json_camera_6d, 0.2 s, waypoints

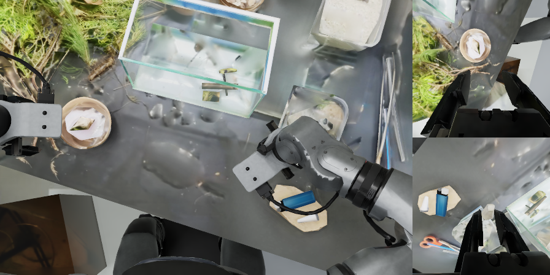R 110 30 769, -16 15 98, -60 -80 2, 21. L -276 -11 689, 18 10 98, 1 99 -11, 55. Camera 850, 5 -15 -99
{"right": {"position": [0.110, 0.030, 0.769], "rotation": [-0.785, 0.579, -0.218, -0.597, -0.802, 0.021], "gripper": 0.021}, "left": {"position": [-0.276, -0.011, 0.689], "rotation": [0.983, -0.032, -0.179, 0.013, 0.994, -0.109], "gripper": 0.055}}

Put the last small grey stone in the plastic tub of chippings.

{"right": {"position": [0.126, 0.019, 0.774], "rotation": [-0.846, 0.494, -0.198, -0.511, -0.858, 0.045], "gripper": 0.016}, "left": {"position": [-0.276, -0.011, 0.689], "rotation": [0.983, -0.034, -0.178, 0.015, 0.994, -0.108], "gripper": 0.055}}
